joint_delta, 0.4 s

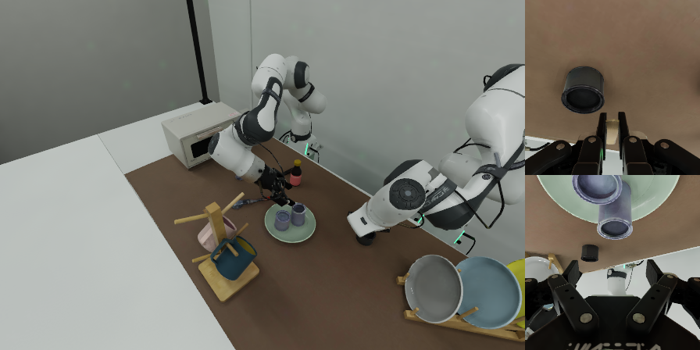R joints 10 37 16 -75 33 90 59, 519 -5 157, -55 49 -68, -65 -76 -2, 81. L joints -5 -3 -14 -127 -20 108 -32, 409 227 113, -35 -25 -90, 46 -88 6, 14. Camera 993 370 787, -49 -56 -66, -75 66 0

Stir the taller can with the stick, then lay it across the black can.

R500502499505501488517501 L554635547574461368538487
